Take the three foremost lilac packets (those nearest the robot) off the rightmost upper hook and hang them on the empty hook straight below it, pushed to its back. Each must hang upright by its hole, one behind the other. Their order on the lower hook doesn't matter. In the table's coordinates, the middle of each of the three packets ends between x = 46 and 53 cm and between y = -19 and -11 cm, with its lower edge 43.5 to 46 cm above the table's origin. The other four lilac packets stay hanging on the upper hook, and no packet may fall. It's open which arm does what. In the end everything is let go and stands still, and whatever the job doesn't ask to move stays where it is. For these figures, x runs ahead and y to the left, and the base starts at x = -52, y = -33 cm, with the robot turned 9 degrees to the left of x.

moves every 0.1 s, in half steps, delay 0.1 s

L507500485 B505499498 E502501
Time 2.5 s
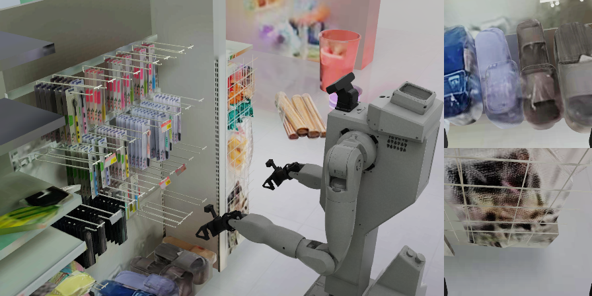C528 R563891891441562552555485582089e681860797 L479887771429559539556515581089e609860691 E500536

R503500508 L508492470501496502500 B510498494
R504500509 L515496463 B515498491
R502500506 L515496458499496503500 B518497490
R503500508 L514492461500496503500 B520497489
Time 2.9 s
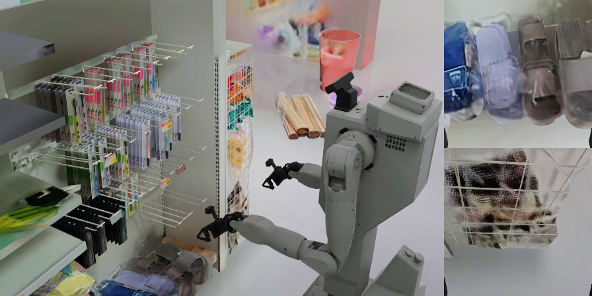C528 R563891892441562552556485581090e680860797 L480888769429559538556515582089e611860690 E500536

R503500508 L514492461 B520496489
R502500503 L513492459501496502500 B520496489
L512494459 B520496489
L513494461500496503500 B520496489
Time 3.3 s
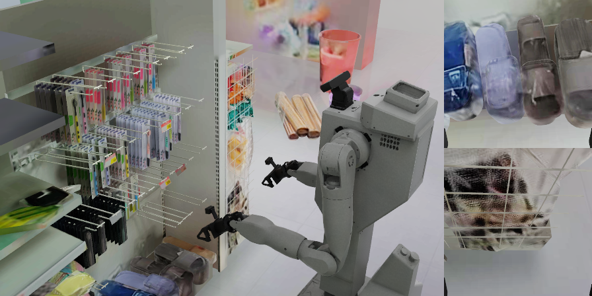C528 R563891898442562554558485580090e678860800 L480888769429559538556514582089e611860690 E500536

L513494460 B520497489
L514492459501496502500 B520497489
L513492458 B520497489
L514492459500496503500 B520496489
